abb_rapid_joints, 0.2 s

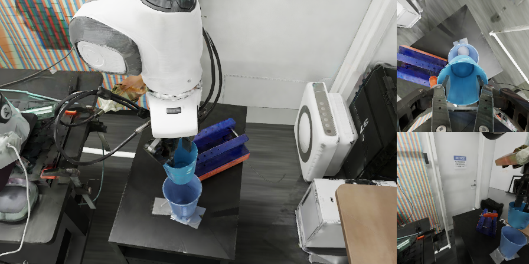R joints -21 5 6 -122 -2 127 22, 530 -149 268, -1 0 -100, -60 -80 1, 45. Camera 602 -501 821, -5 59 -80, 100 9 0
MoveAbsJ [-21.2,4.9,5.8,-122.3,-1.7,127.0,22.3], vmax, fine, tool0;
g_MoveTo 44.6;

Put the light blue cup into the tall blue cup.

MoveAbsJ [-21.3,9.1,5.3,-123.2,-2.2,132.4,22.3], vmax, fine, tool0;
g_MoveTo 54.8;
